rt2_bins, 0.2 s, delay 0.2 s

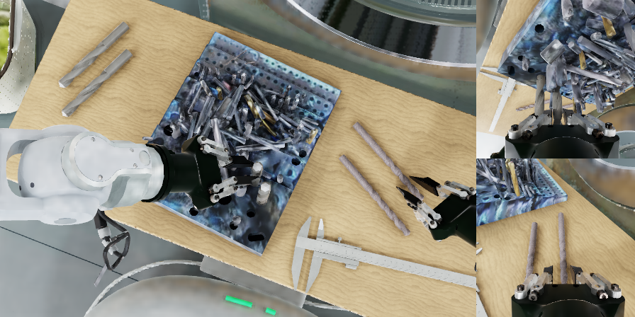R 449 -164 262, 36 60 -71, 86 -52 0, 26. L 363 69 385, 37 -59 -72, 84 54 -1, 16. Camera 202 34 1221, 20 7 -98, 34 -94 0

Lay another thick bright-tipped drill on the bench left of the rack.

0 128 128 128 128 128 128 184 128 128 152 128 128 128 255
